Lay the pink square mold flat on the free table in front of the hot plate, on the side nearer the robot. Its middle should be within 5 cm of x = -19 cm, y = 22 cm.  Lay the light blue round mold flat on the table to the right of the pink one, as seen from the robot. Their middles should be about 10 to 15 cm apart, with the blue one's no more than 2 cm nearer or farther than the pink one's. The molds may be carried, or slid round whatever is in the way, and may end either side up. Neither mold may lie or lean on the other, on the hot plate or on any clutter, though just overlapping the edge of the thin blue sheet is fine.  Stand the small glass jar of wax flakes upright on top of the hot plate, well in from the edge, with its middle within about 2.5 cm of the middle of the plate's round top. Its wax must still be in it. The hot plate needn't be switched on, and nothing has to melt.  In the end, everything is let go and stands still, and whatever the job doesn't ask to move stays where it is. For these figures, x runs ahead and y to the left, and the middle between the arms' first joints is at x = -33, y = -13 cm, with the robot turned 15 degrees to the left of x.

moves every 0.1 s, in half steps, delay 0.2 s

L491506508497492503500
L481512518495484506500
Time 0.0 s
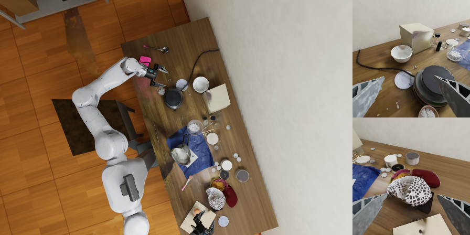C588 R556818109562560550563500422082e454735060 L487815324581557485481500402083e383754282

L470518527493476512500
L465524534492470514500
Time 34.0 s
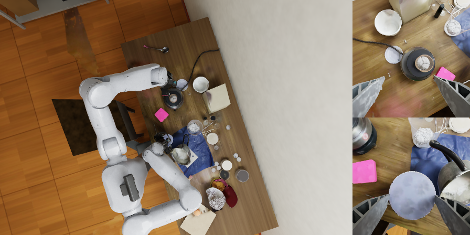C588 R484830228526594520558501419067e519744162 L492805309526597496485500401081e421697282

R471544543498496499490
R473556530
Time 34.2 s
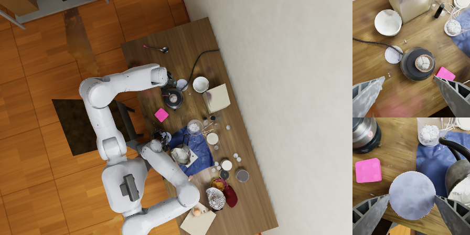C588 R483832231528594520558500419067e517744166 L492805309526597496485500401081e421697282

R481568518
R485564509
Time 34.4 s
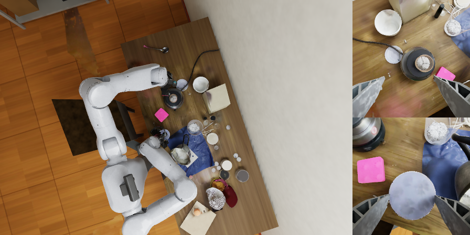C588 R480837236528594520559500419067e514747171 L492805309526597496485500401081e421697282

R489564507
R492570507500498500490
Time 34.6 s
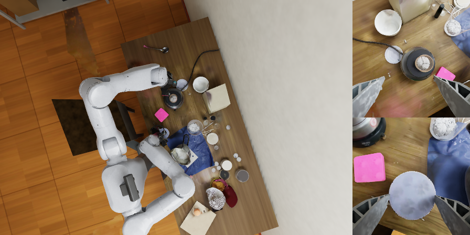C588 R479845237528594520560499420067e511751174 L492805309526597496485500401081e421697282

R492566504
R490558502e485554496
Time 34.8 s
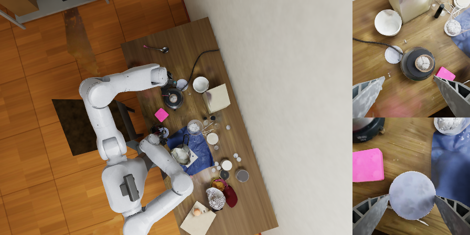C588 R479852238528594521560500420067e509755175 L492805309526597496485500401081e421697282

R492556504e485558490
R491546495
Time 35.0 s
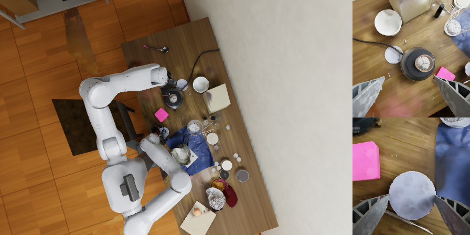C588 R478857239529593521561499421067e508760175 L492805309526597496485500401081e421697282

R495530496
R496514499502500501516
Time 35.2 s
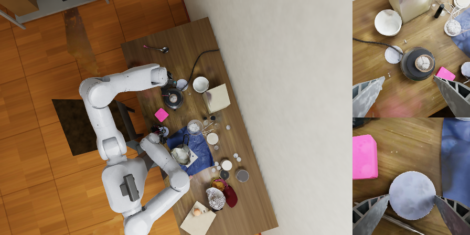C588 R478861239528594521560499420067e507763175 L492805309526597496485500401081e421697282

R496506499502498501516e501512493
R497502497499500502511e501510493
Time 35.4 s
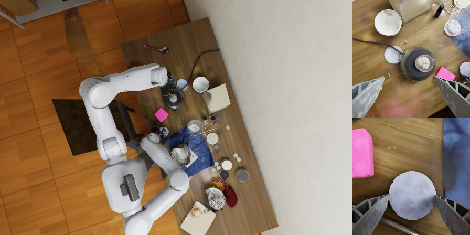C588 R478863239528594521560500420072e506765174 L492805309526597496485500401081e421697282

R498504496
hold
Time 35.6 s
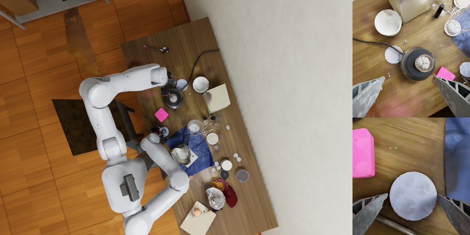C588 R478863239528594521561500421082e506766174 L492805309526597496485500401081e421697282

hold
hold
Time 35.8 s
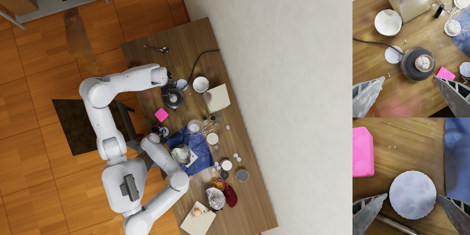C588 R478863239527594521561500420082e506766174 L492805309526597496485500401081e421697282

R498476499
R498450499
R500416503499500504500
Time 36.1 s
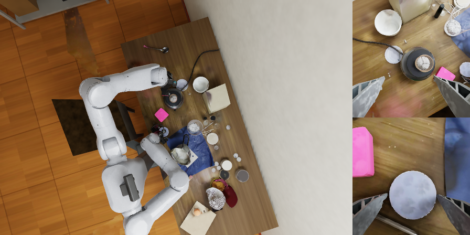C588 R477862238527594520560499420082e507765174 L492805309526597496485500401081e421697282

R503398503495500509500
R508394506494498508500
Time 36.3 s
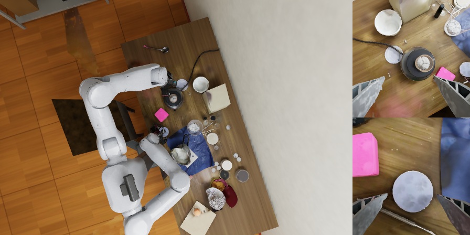C588 R476854238525595519560500420082e509761173 L492805309526597496485500401081e421697282

R508398506495500506500
R506440505
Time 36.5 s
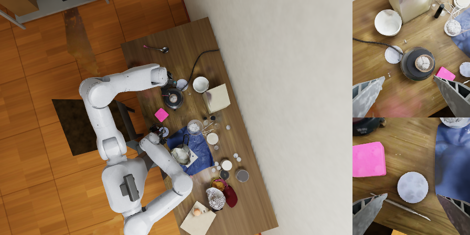C588 R476846238522596517561500420082e511758172 L492805309526597496485500401081e421697282

R505480504
hold
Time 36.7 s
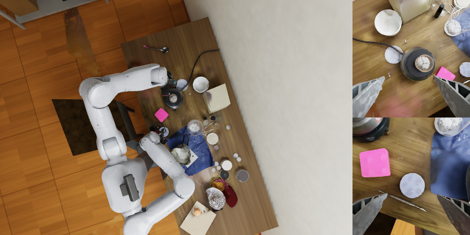C588 R477836239520597516560500420082e513753171 L492805309526597496485500401081e421697282

hold
hold
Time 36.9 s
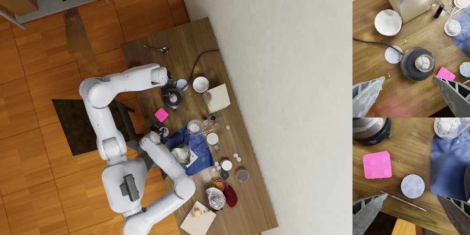C588 R477836239520597515560500420082e513753171 L492805309526597496485500401081e421697282

hold
hold
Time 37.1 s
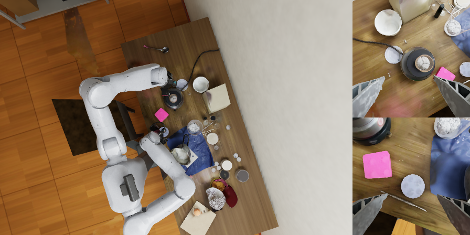C588 R477836239520597515560500420082e513753171 L492805309526597496485500401081e421697282

hold
hold
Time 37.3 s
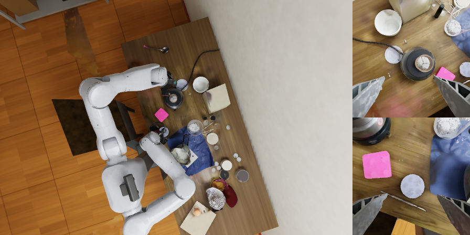C588 R477836239520597515560500420082e513753171 L492805309526597496485500401081e421697282

hold
hold
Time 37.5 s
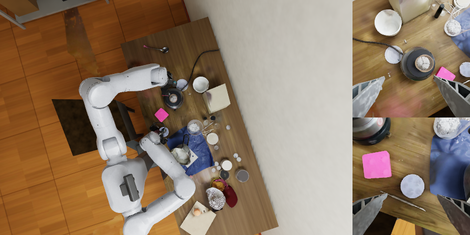C588 R477836239520597515560500420082e513753171 L492805309526597496485500401081e421697282

hold
hold
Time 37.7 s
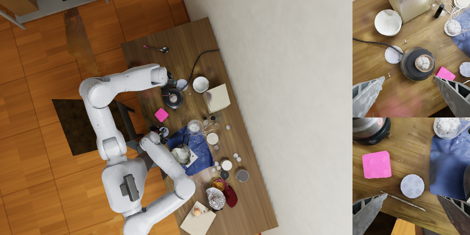C588 R477836239520597515560500420082e513753171 L492805309526597496485500401081e421697282

hold
hold
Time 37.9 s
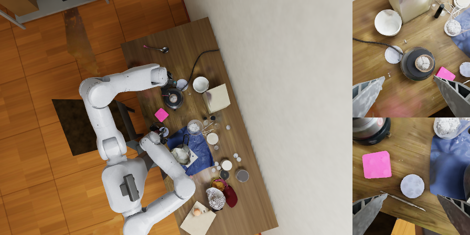C588 R477836239520597515560500420082e513753171 L492805309526597496485500401081e421697282

done
